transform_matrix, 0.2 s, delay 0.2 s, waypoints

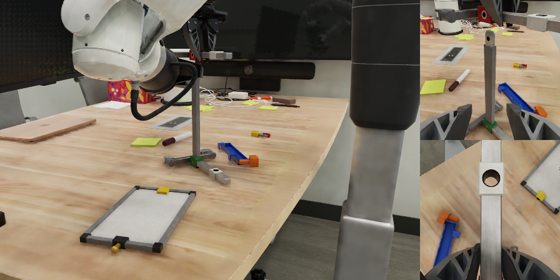R 363 165 267, -23 19 -95, 61 79 1, 16. L 351 313 216, 16 -92 -34, -98 -18 0, 30. Camera 28 880 294, 39 -88 -27, -91 -40 0
right matrix: -0.760 0.608 -0.231 0.363 0.577 0.794 0.192 0.165 0.300 0.012 -0.954 0.267; gripper: 0.016
left matrix: 0.063 -0.984 0.164 0.351 -0.338 -0.176 -0.924 0.313 0.939 0.002 -0.344 0.216; gripper: 0.030

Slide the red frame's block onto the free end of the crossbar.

right matrix: -0.763 0.606 -0.224 0.357 0.578 0.795 0.184 0.181 0.290 0.011 -0.957 0.262; gripper: 0.000
left matrix: 0.061 -0.985 0.164 0.351 -0.338 -0.175 -0.925 0.313 0.939 0.001 -0.343 0.216; gripper: 0.031
